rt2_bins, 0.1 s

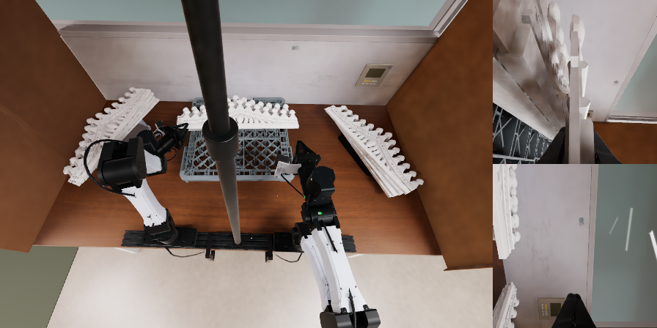R 269 -209 299, 99 14 0, 0 1 100, 0. L 431 239 173, 85 -53 -5, 5 -1 100, 12. Camera -145 -47 863, 50 2 -86, 5 -100 0

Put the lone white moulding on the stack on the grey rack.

0 128 128 128 128 128 128 255 128 128 128 127 128 127 255
